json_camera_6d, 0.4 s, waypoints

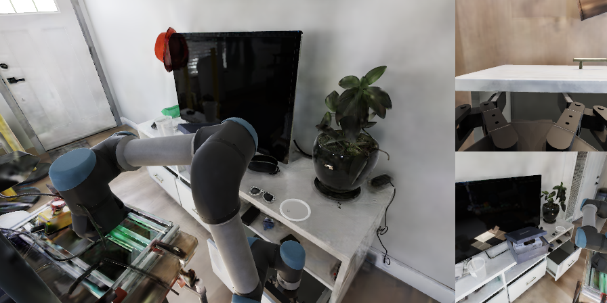R 204 561 806, 2 88 47, -68 -34 65, 68. Camera 678, -8 -85 -52
{"arm": {"position": [0.204, 0.561, 0.806], "rotation": [-0.732, 0.330, -0.596, -0.681, -0.335, 0.651], "gripper": 0.068}}

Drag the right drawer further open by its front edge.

{"arm": {"position": [0.186, 0.572, 0.795], "rotation": [-0.730, 0.270, -0.628, -0.683, -0.338, 0.648], "gripper": 0.068}}
